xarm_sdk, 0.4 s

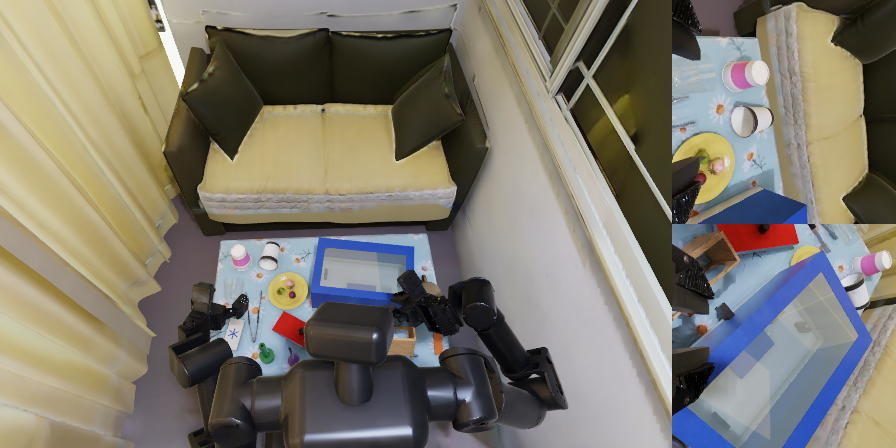R 320 -145 223, 47 42 -78, 63 -77 -3, 30. L 376 338 244, 80 -20 -57, -25 -97 0, 82. Camera -143 45 1392, 54 -3 -84, -5 -100 1
right.set_servo_cartesian([320.0, -145.0, 222.9, -177.6, -38.9, 37.8])
right.set_gripper_position(309)
left.set_servo_cartesian([375.9, 338.3, 243.7, -180.0, -55.3, -14.3])
left.set_gripper_position(850)

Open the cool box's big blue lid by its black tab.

right.set_servo_cartesian([314.5, -137.8, 208.7, -177.9, -34.8, 29.9])
right.set_gripper_position(305)
